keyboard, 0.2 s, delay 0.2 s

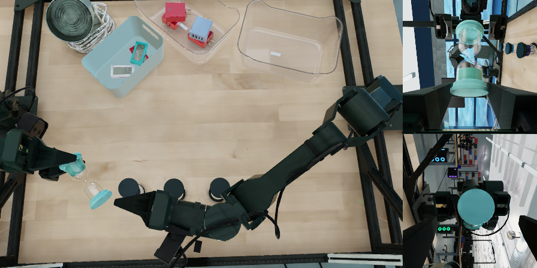R -132 663 53, -98 0 19, 0 -100 -1, 79. L -235 663 133, 100 -1 -7, 1 100 -1, 46. Camera 909, 1 96 27, 100 -1 0

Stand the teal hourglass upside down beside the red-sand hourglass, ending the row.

R> d2 r1 L> x46
